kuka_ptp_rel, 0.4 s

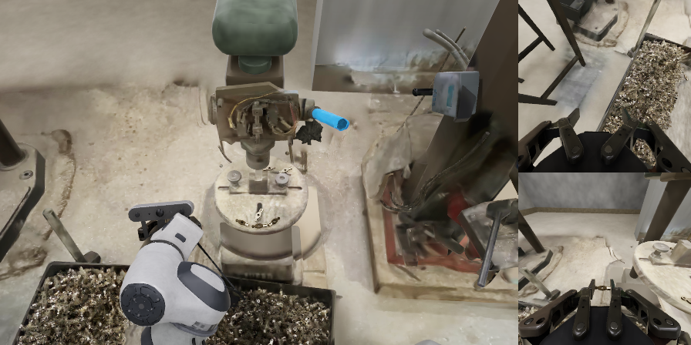R joints -64 -55 84 -92 13 126 51, 562 -30 496, 78 -28 -56, -32 -95 3, 35. L joints 6 -65 6 -163 1 125 7, 342 535 372, 45 -1 -89, 3 -100 2, 88. Camera 15 -9 1259, 60 -26 -76, -40 -92 0

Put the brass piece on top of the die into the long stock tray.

R: PTP_REL {A1 -3.33, A2 3.57, A3 9.28, A4 6.12, A5 4.69, A6 -3.90, A7 -4.37}
R: GRIP(0.0)
